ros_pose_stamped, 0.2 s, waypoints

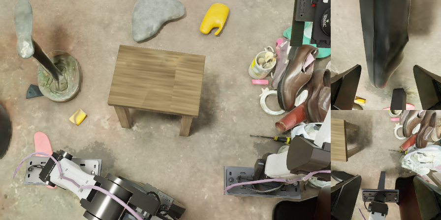R 279 -322 606, 48 1 -88, 0 -100 -1, 87. L -70 48 111, 10 -26 -96, -89 41 -20, 87. Camera -115 -15 1292, 30 2 -95, 5 -100 0
right_pose: {position: {x: 0.2788, y: -0.3219, z: 0.6056}, orientation: {x: -0.969, y: -0.001, z: -0.246, w: 0.004}}
right_gripper: {position: 0.0870}
left_pose: {position: {x: -0.0699, y: 0.0481, z: 0.1110}, orientation: {x: 0.527, y: -0.838, z: 0.136, w: 0.026}}
left_gripper: {position: 0.0870}

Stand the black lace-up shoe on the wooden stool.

right_pose: {position: {x: 0.2787, y: -0.3219, z: 0.6057}, orientation: {x: -0.969, y: -0.001, z: -0.246, w: 0.004}}
left_pose: {position: {x: -0.0657, y: 0.0462, z: 0.0866}, orientation: {x: 0.527, y: -0.839, z: 0.136, w: 0.032}}
